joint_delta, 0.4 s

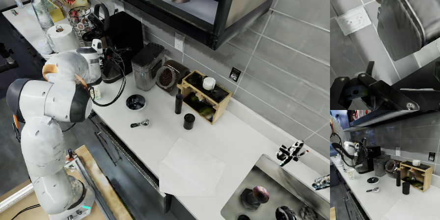R joints -2 20 52 -111 -107 122 50, 624 414 252, 94 -8 -33, -26 43 -87, 88. Camera 201 -421 956, 37 45 -81, 77 -64 0

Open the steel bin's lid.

R495524475521459523467500
